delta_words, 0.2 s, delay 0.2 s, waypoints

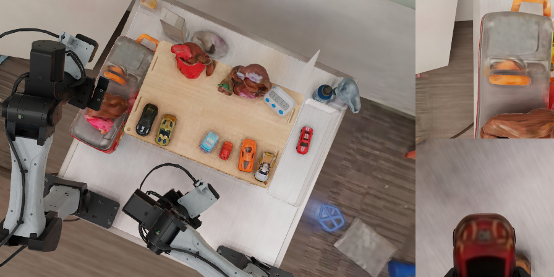R -60 1461 -69, 13 96 23, 64 9 -76, 28. L -256 1254 206, 19 89 42, 92 -1 -39, 98. Camera 1567, 0 100 6, 100 0 0

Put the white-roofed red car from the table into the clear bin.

R right 99 up 70 near 54 ccw 4 tipleft 4 close 28 L right 0 open 1
